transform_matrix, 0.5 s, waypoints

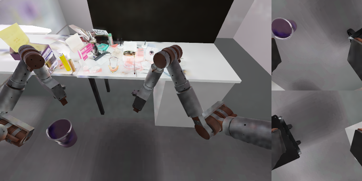R 545 -25 150, 10 22 -97, 90 -43 0, 72. L 600 407 118, 0 -1 -100, -60 -80 0, 72. Base. Head 0 47. Camera 153 -2 666, 68 0 -73, 0 -100 0
right matrix: 0.420 0.902 0.105 0.545 0.874 -0.432 0.221 -0.025 0.244 -0.001 -0.970 0.150; gripper: 0.072
left matrix: 0.798 -0.603 0.005 0.600 -0.603 -0.798 -0.007 0.407 0.008 0.003 -1.000 0.118; gripper: 0.072
base: 0.000 0.000 0.000
head: 0.000 0.820

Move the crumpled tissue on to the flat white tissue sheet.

right matrix: 0.418 0.903 0.104 0.545 0.875 -0.430 0.222 -0.025 0.245 -0.002 -0.970 0.150
left matrix: 0.799 -0.602 0.005 0.600 -0.602 -0.799 -0.008 0.407 0.009 0.004 -1.000 0.118
base: 0.023 -0.009 0.009
head: 0.000 0.819
